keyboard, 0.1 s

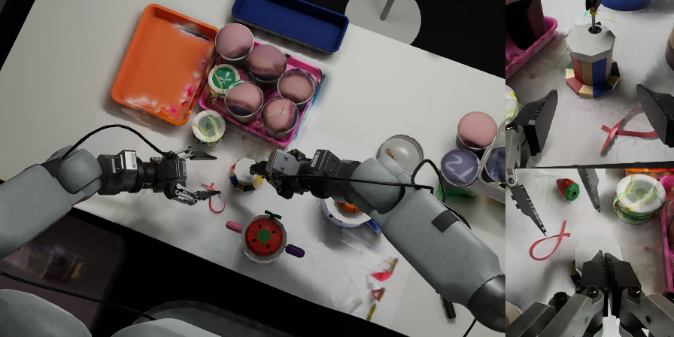R 3 1225 250, -67 70 25, 36 1 93, 5. L -76 1265 242, 81 58 10, 13 -1 -99, 67. Camera 1317, 0 98 20, 100 0 0

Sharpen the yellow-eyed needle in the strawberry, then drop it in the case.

R> f1 x5 L> d3 f1
